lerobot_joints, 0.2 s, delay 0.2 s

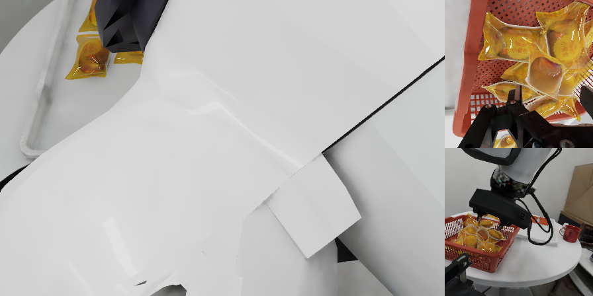R joints -93 35 62 -159 12 172 -72, 379 -42 137, 22 50 -84, -48 80 35, 69. Camera -97 -209 855, 61 21 -76, 19 -97 -12
{"j1.pos": -92.8, "j2.pos": 35.1, "j3.pos": 61.9, "j4.pos": -159.3, "j5.pos": 11.8, "j6.pos": 172.1, "j7.pos": -71.9, "grip.pos": 79}

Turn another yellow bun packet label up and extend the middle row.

{"j1.pos": -79.1, "j2.pos": 43.2, "j3.pos": 51.0, "j4.pos": -155.4, "j5.pos": 11.5, "j6.pos": 180.1, "j7.pos": -72.4, "grip.pos": 78}
